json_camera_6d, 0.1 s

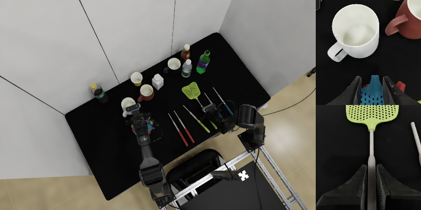R 292 25 1396, -38 -46 80, 87 -47 15, 11. L -119 62 1268, -17 -19 97, 94 -34 10, 25. Camera 1362, -1 -29 -96
{"right": {"position": [0.292, 0.025, 1.396], "rotation": [-0.310, -0.755, -0.577, 0.871, -0.469, 0.145], "gripper": 0.011}, "left": {"position": [-0.119, 0.062, 1.268], "rotation": [-0.311, -0.920, -0.237, 0.935, -0.341, 0.096], "gripper": 0.025}}

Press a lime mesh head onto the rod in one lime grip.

{"right": {"position": [0.288, 0.025, 1.397], "rotation": [-0.309, -0.748, -0.588, 0.868, -0.474, 0.147], "gripper": 0.027}, "left": {"position": [-0.120, 0.056, 1.270], "rotation": [-0.308, -0.916, -0.257, 0.936, -0.341, 0.092], "gripper": 0.026}}
